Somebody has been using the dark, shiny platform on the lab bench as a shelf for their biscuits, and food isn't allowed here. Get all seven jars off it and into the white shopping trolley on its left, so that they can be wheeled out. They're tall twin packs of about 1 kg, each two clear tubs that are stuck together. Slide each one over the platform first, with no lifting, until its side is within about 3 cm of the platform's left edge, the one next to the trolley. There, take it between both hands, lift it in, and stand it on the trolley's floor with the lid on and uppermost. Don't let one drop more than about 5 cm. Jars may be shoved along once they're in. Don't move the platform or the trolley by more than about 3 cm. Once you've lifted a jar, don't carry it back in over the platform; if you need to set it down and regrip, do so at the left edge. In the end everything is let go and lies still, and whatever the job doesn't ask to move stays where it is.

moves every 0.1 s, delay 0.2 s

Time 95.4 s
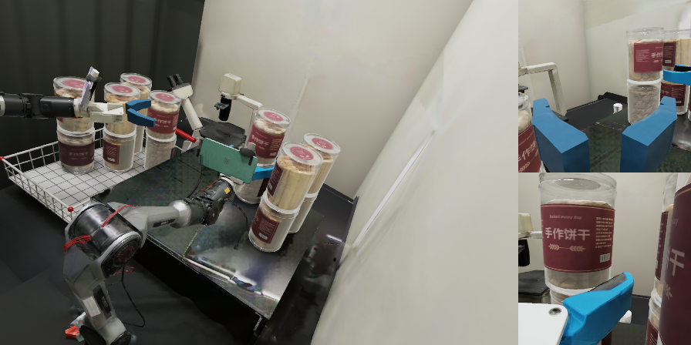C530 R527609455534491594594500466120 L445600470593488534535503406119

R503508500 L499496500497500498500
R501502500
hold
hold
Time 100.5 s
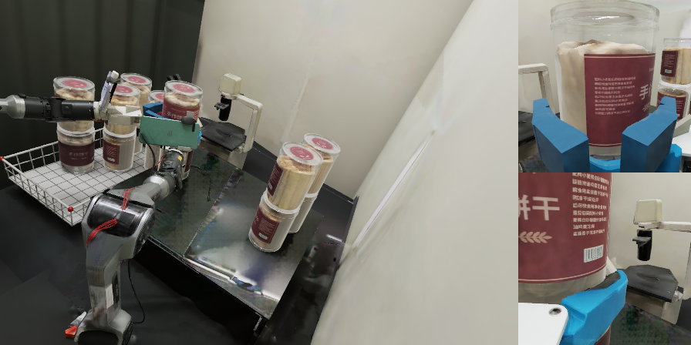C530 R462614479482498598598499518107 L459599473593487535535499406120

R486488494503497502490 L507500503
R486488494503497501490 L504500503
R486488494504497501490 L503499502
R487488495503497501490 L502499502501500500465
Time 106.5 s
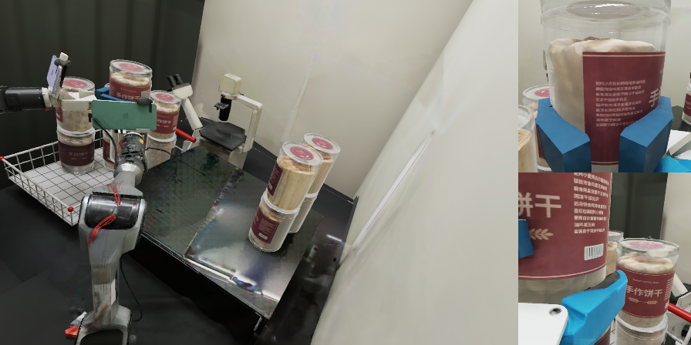C530 R420611476458497591591501542106 L422597473583488555555496416110

R486533501500496500490 L489535499503496503490
R494537501501497500490 L497539499504497503490
R498534501 L501537498504497503490
R503533502501498500490 L506536499504498503490
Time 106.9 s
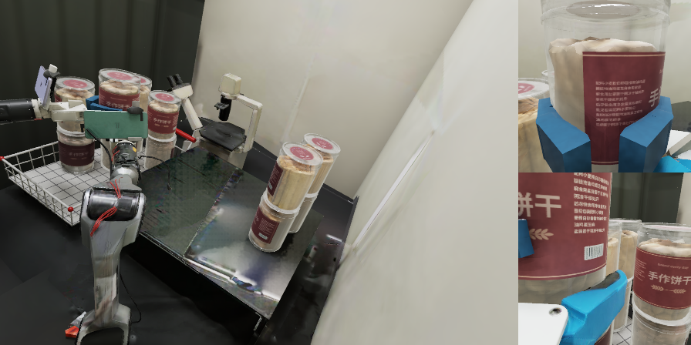C530 R415622476453498588588501547106 L416607473580487559559496419110

R507530503 L510533501504498503490
R507524504501499499490 L510527502504499503490
R506522504501498499490 L509525502504499503490
R505519504 L508522501503499503490
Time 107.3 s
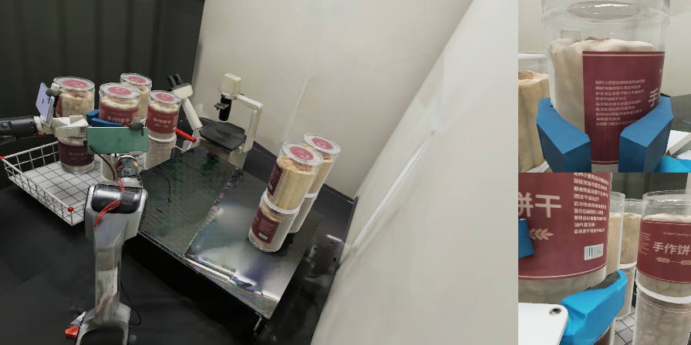C530 R416632476452498587588501548106 L418618473578487561561496421109

R505517503 L508520501504500504490
R504513502 L507516499503500504490
R503511501 L506514499503500504490
R502509500501499499490 L505513498504500503490
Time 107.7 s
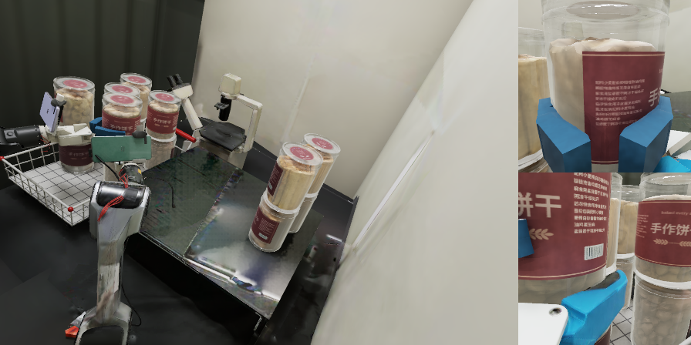C530 R418638477450497587587502550106 L419624474577488562562496422109

R501510501 L505513498504500503490
R501511501 L504514498503500503490
R500511500 L504514498503500504490
R500510500501499500490 L504513498503500504490
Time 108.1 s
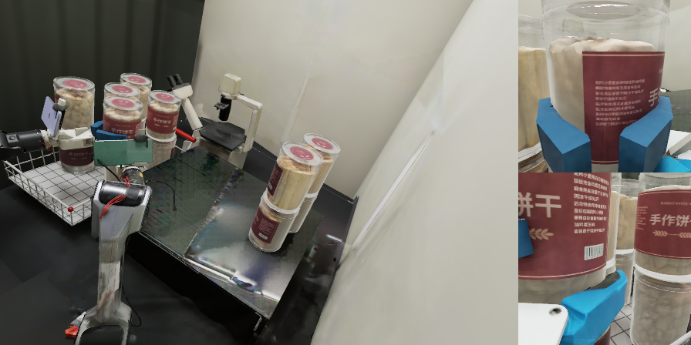C530 R418640478449497586586501551106 L420626474576487563563496423109

R501507500 L504510497503501504490
R500505500 L504509497503501504490
R500506500 L504509497502501504490
R500505500 L504509497502501504490
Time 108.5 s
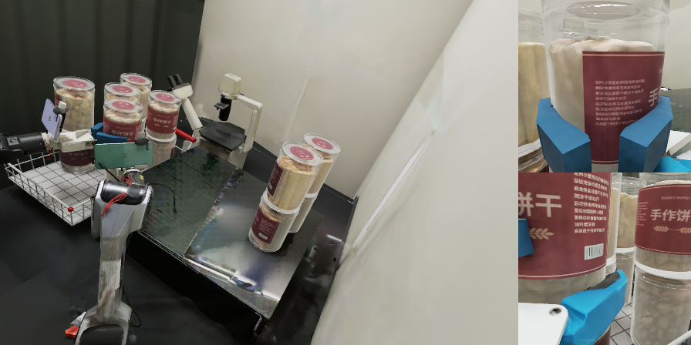C530 R418641478449496586586501551106 L420627474576487563564497423109

R500505500 L504509497502501504490
R500505500 L504508497502501504490
R500505499 L504508497502501503490
R500505499 L503508498501501503490
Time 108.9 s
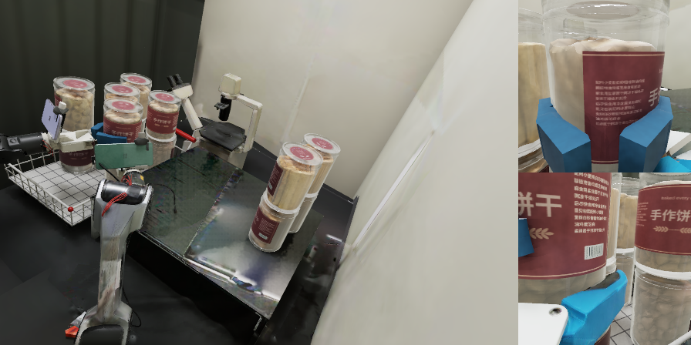C530 R418641478449495586586501551106 L420627474576486563564497423109

R500504500 L503507498501501503490
R499504500 L502507498501501503490
R499504500 L502507499501501503490
R499504500 L502506499
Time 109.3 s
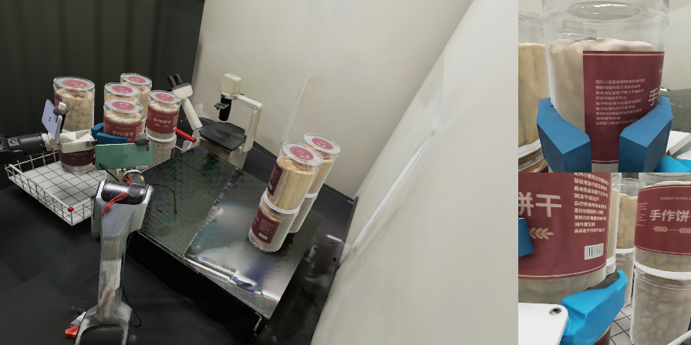C530 R419641478449495586586501551106 L420627474576486563563498423109

R499504500 L502506499
R499503500 L501506499
R499504500 L501506499
R499503500 L501505500
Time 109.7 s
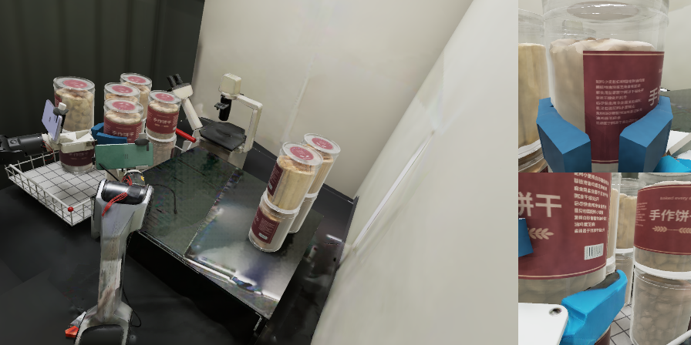C530 R419641478449495586586501551106 L420627474576485563563498423109

R499503500 L501505500
R499503500 L501505500
R499502500 L501504500
R499502500 L500504500
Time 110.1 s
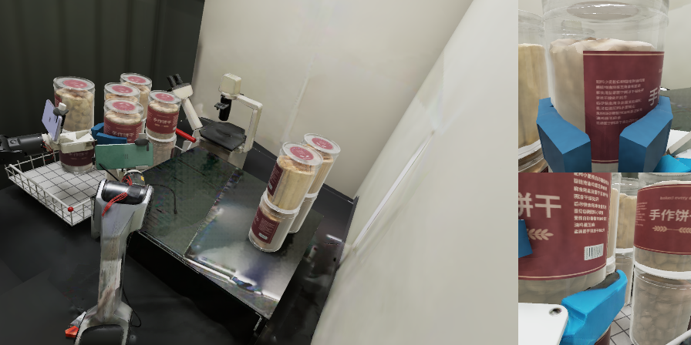C530 R419642478449495586586501551106 L420627474577485562563499422109

R499502500 L500504500
R499502500 L500504500
R499502500 L500504500
R499502500 L500504500
R499502500 L500503500
R500506498 L500502501
R501510495 L500500503
R501509496499500499516 L500500503499500501514
R500509496499500499516 L499500503499499501512
R499510497498499499512 L498500504498499500510
R500522499495500498500 L497499505496498497500
R499522499494500499500 L497498506496498497500
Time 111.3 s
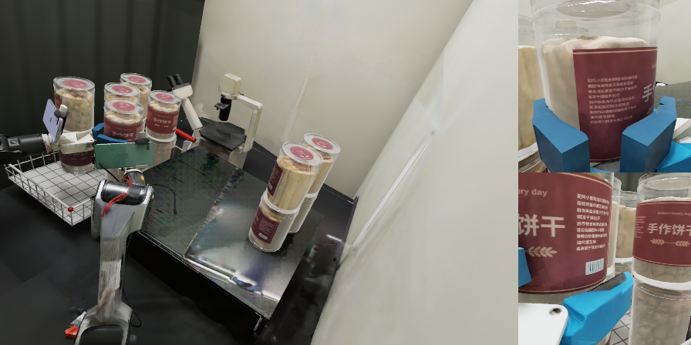C530 R419638477449490586586498551120 L421628473578487561562504422119

R499522499494500499500 L496498506496498497500
R502520494494499499500 L496497503496498497500
R506517489494500499500 L495495501497498497500
R514510479494500498500 L494491499498498497500
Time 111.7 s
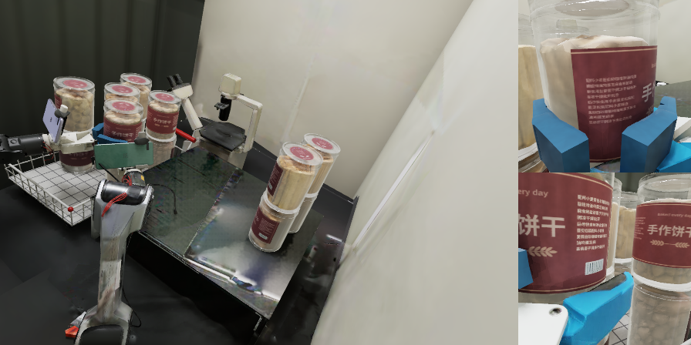C530 R419638477449491586586499551120 L421629473578488561562504422120

R521503471495501497500 L493487498499498496500
R521502474495501497500 L493488498500498496500
R525502474495503498500 L491487497500497496500
R529502474495505498500 L490487496500496496500
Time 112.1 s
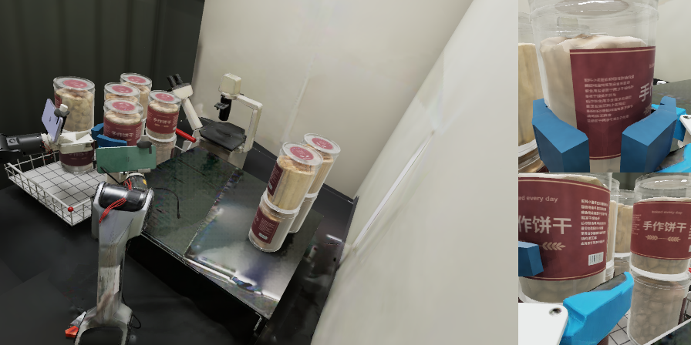C530 R424637469449494586586500551120 L421627472577488562563502422120

R533501472494507498500 L489487495500496497500
R525505481495505498500 L490491497500496497500
R527507482495507498500 L490491497500497497500
R532514481493508497500 L489486495500497496500
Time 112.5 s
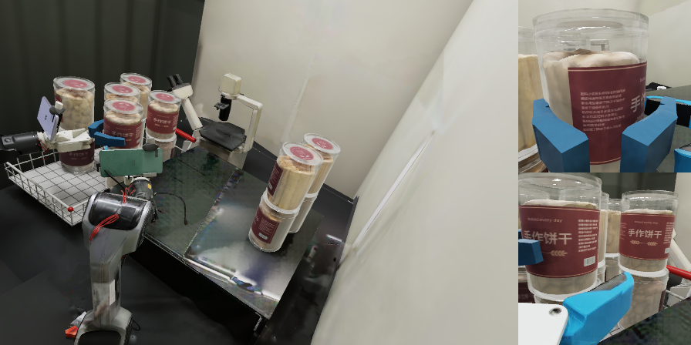C530 R434630460455493589589500546120 L419625470576488564565503424120

R537515478492510497500 L489481493501497495500
R530517484493508498500 L490482495501497496500
R531517485493509498500 L490482494501497495500
R534516483493510498500 L490481492501498495500
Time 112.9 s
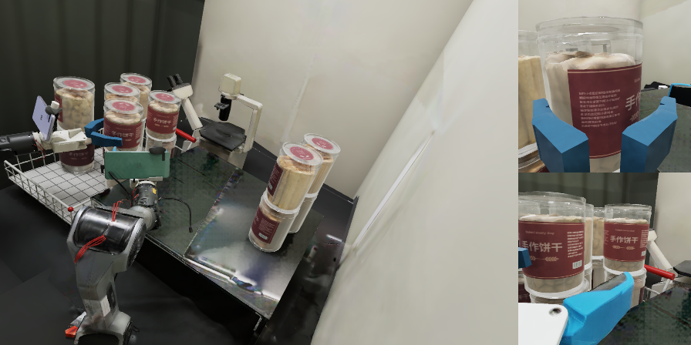C530 R443628453462494592593500538120 L418623467575487565566503425120

R540514480493512498500 L489478490501498495500
R532516486493510498500 L490481493501498495500
R533517486493511498500 L492482493501499495500
R537516485492512498500 L492480491501499495500
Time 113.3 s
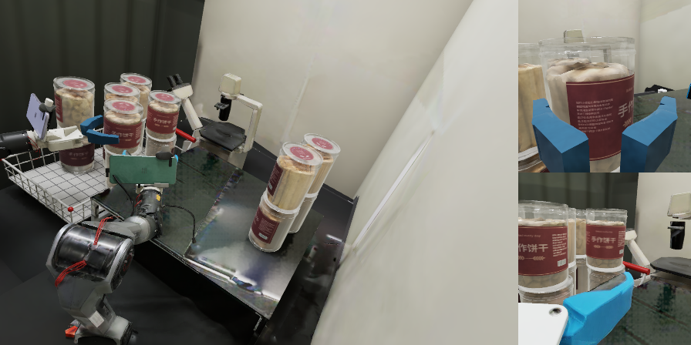C530 R453626448472494596596500528120 L416620464574485565566503425120

R543515482493514499500 L492478489501499495500
R534516487493511499500 L492480492501499495500
R534517487493511499500 L493479493501500495500
R538516485493513500500 L494475491502500494500
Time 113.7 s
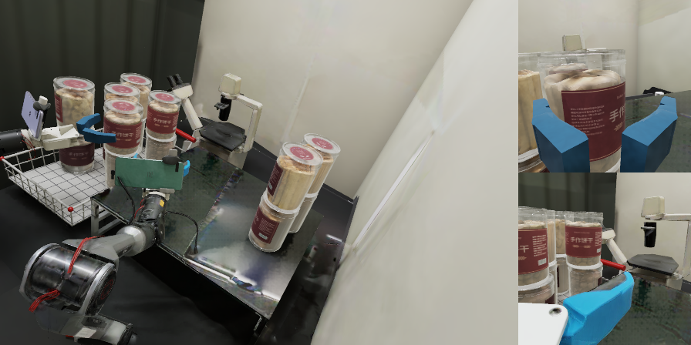C530 R464623442483495598599500517120 L415617460575484565566503425120

R543515482493515500500 L495472488503501494500
R534518487493512500500 L495474491503500494500
R536517487493512501500 L496475492502501494500
R539516485493514501500 L497474491502501494500
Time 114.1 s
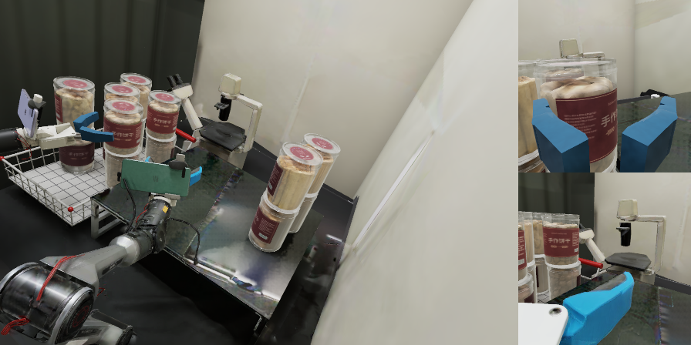C530 R475621437496495600600499504120 L416614457576482563564504424120

R544514482493516501500 L498473489502502494500
R534517486493512500500 L497475492502501494500
R536518486493512500500 L498475493502502494500
R539517484493514500500 L500475491502502494500
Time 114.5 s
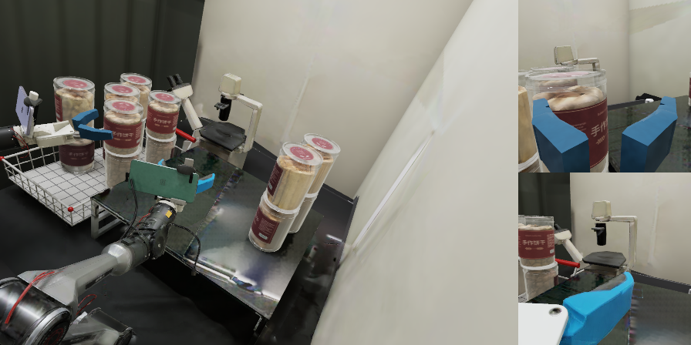C530 R486619432509494599600500491120 L417610453577480560562504422120

R544515482493515501500 L502473489502503494500
R534517487493512501500 L500476491503502495500
R535515486493512501500 L500476493501502494500
R538513485493513501500 L502476492501503494500
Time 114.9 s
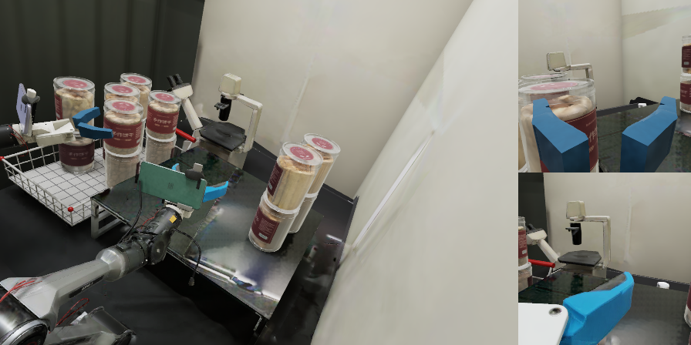C530 R495618428521495598598501479120 L419607450579479557559505420120

R545510481494516501500 L505474490500504493500
R534510486494512501500 L502478494500503494500
R535510485494512501500 L504480494499503494500
R540508484495514501500 L506481494498503494500
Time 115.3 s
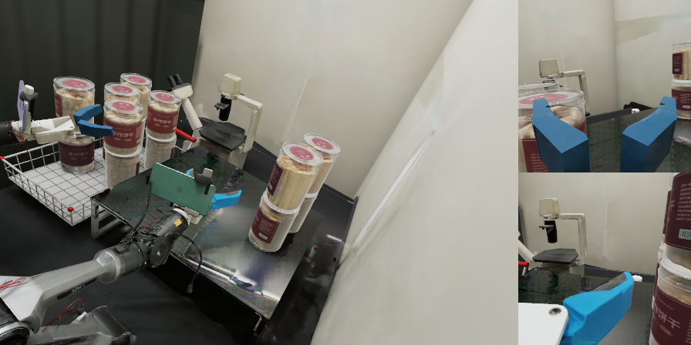C530 R506617423533496594594501467120 L421602447581476554556505417120

R545508481495515501500 L509479492499504494500
R535510485494512501500 L505481495499503494500
R536510485494512502500 L506483496499503495500
R540511485494513503500 L508481495499503494500
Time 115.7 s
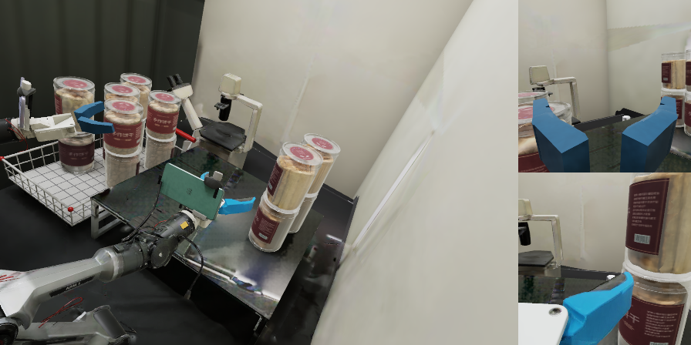C530 R517614417545495589589501455120 L424599444583474550552503415120

R544511483494514503500 L510479493500504494500
R538514486494511503500 L507480495500503495500
R534516488493510503500 L504480497500502494500
R530517490493508504500 L504482497500502494500
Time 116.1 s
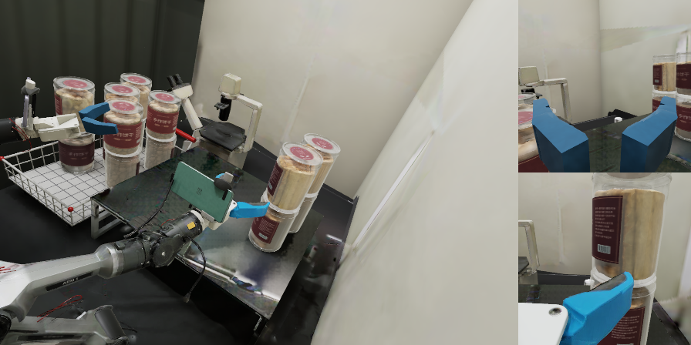C530 R528610412556494583583500444120 L429598442585474546549502413120

R528516492494508503500 L503481497501501494500
R525517492494507504500 L501481498501501494500
R522518493494506503500 L500480499501501494500
R520516494494505504500 L498481500500500494500
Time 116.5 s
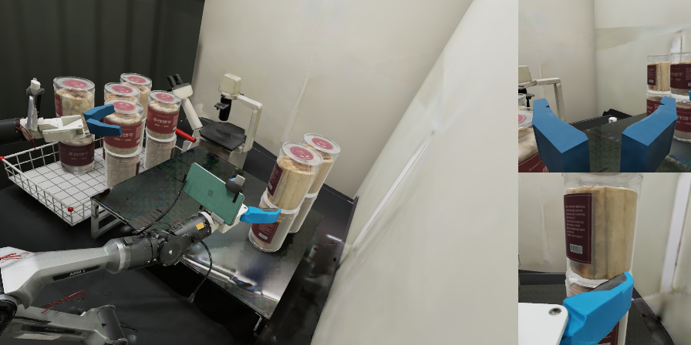C530 R534611410561496579580500439120 L431597440586474544546503411120

R518517495494505504500 L498481500500500494500
R517517496494505504500 L499482500500500494500
R517519495494505504500 L498483501500500494500
R518519495494505504500 L498483501500500494500
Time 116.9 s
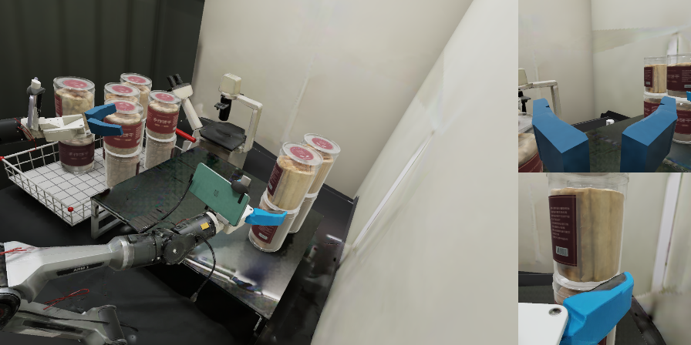C530 R537610409563496577578501437120 L432596439586474543545503411120

R515519496495504503500 L497483502500500494500
R512519497495503503500 L496483502500500494500
R510519497495503503500 L496483502500500494500
R508518498495502503500 L495484503500499494500
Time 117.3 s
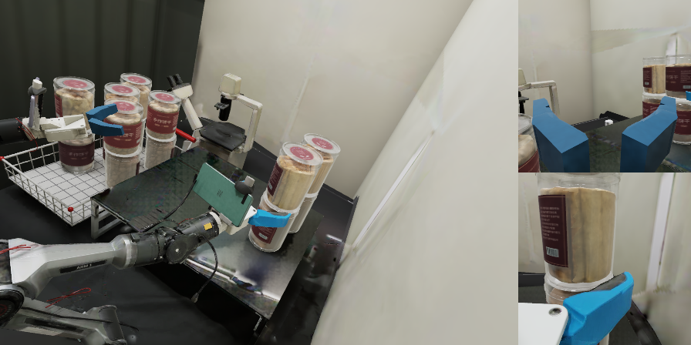C530 R539610408565497576576501435120 L433596438587473542544502410120

R508519499495502503500 L495483503500499494500
R507519499495502503500 L495486503500499495500
R506516499495501503500 L497492503
R504513499496501503500 L498497502
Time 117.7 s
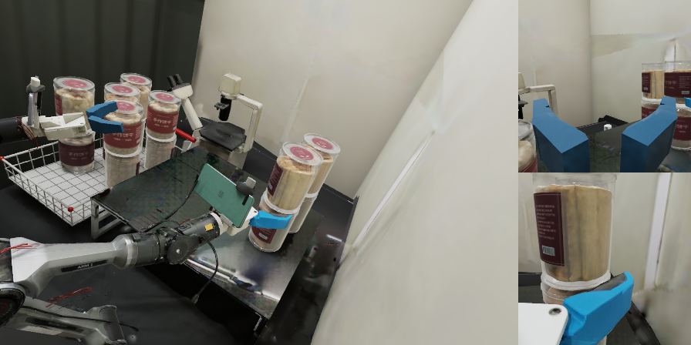C530 R540611408566498575575500434120 L432592438585470542545501411120

R502509499498501502500
R501504500
hold
hold
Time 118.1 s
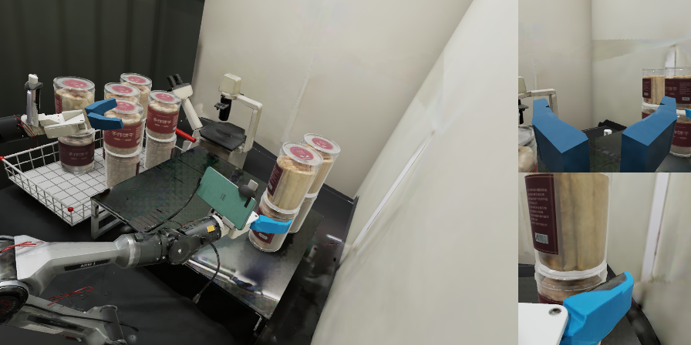C530 R542614407567502574574499433120 L432591439585469542545500411120

R499502501
hold
hold
hold
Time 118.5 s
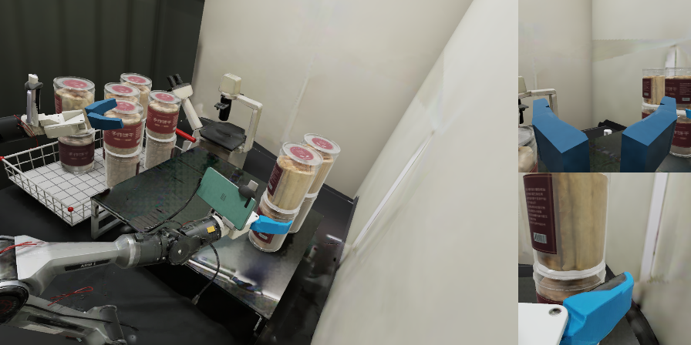C530 R542615407567502574574499433120 L432591439585469543545500411120

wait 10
R503498505
R507498509500499500500
R517496519499498500500
R524492526500497499500
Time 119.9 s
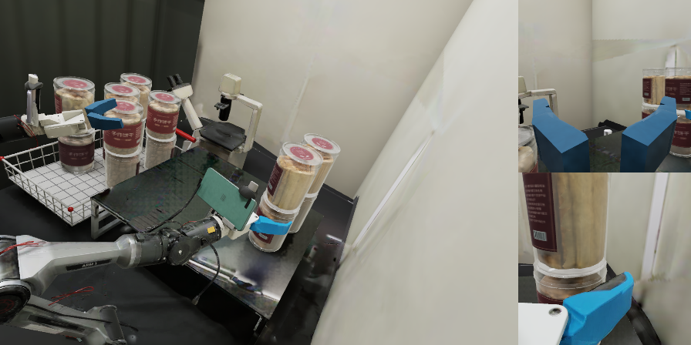C530 R543616409566504575575500434120 L432591439585469543545500411120

R527490532501497499500
R528491533501497499500
R522492527500497498500
R516492520
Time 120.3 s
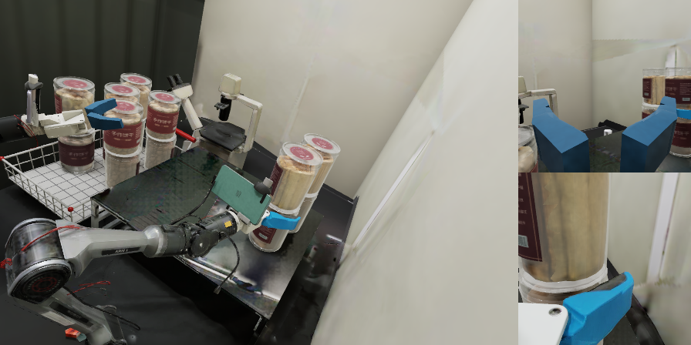C530 R551616418564505576576501436120 L432591439585469543545500411120

R508492511
R503492506
R500492502501500498466
R500492502501500498466
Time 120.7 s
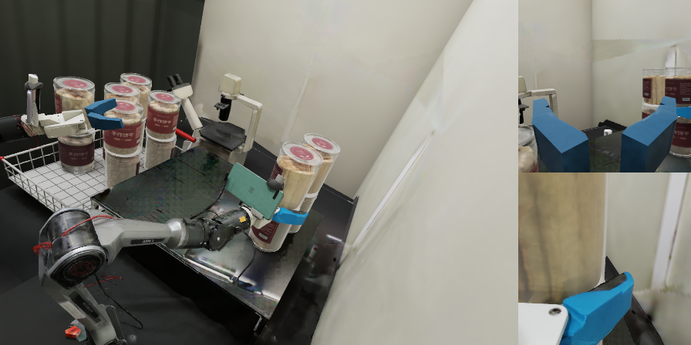C530 R555616423563505577577501437114 L432591439585469543545500411120

R500493501500500498478
R500493500500500498478
R500493500501500498478
R497492503501499499490
